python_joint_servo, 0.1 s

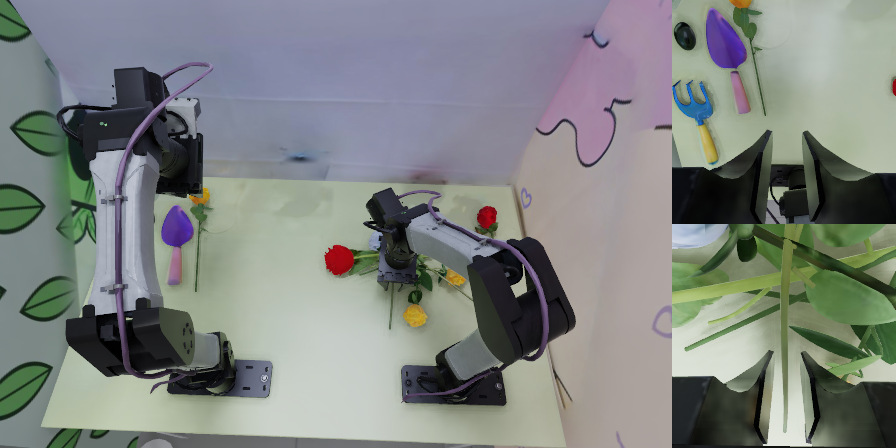R joints 28 87 48 -44 5 33, 204 -118 22, 14 -3 -99, -10 -99 1, 23. L joints 10 79 95 -78 5 9, 268 269 269, 48 0 -88, 0 -100 0, 26. Camera -157 0 870, 52 1 -86, 3 -100 0
right.servo_j([0.488, 1.519, 0.830, -0.764, 0.092, 0.580])
right.gripper.move(0.023)
left.servo_j([0.183, 1.372, 1.654, -1.361, 0.083, 0.156])
left.gripper.move(0.026)

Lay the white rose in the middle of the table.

right.servo_j([0.487, 1.518, 0.833, -0.753, 0.094, 0.571])
right.gripper.move(0.022)
